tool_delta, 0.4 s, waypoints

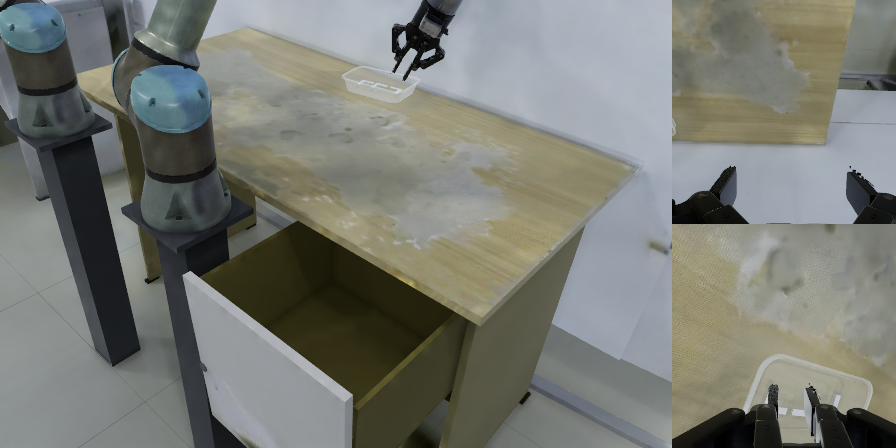R 169 499 1313, -38 91 16, -90 -41 18, 24. L -377 155 1468, 32 87 37, -76 0 66, 88. Camera 578, 2 58 81, 100 -3 0

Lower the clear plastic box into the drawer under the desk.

R494472492489489541500
